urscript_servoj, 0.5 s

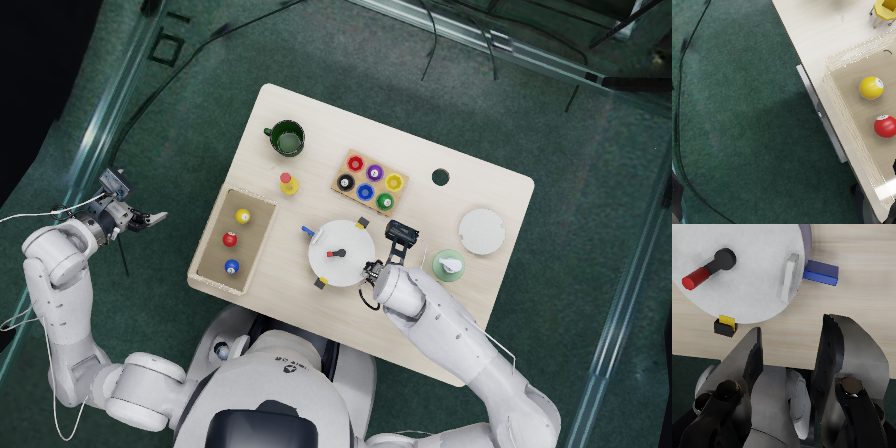R joints -144 51 144 -115 72 56 30, 370 -109 205, 14 16 -98, -7 -98 -17, 29. L joints 114 -54 -143 -122 13 -32 -78, 354 440 277, 75 -31 -59, -39 -92 -1, 126. Camera 334 -13 1535, 8 3 -100, 34 -94 0
servoj([-2.5137, 0.8959, 2.5167, -2.0136, 1.2631, 0.9766, 0.5294]) # right
rq_move(196) # right
servoj([1.9901, -0.9360, -2.4902, -2.1267, 0.2220, -0.5654, -1.3539]) # left
rq_move(0) # left

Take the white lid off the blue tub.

servoj([-2.5545, 1.1576, 2.4155, -1.8772, 1.6029, 0.9809, 0.3344]) # right
rq_move(195) # right
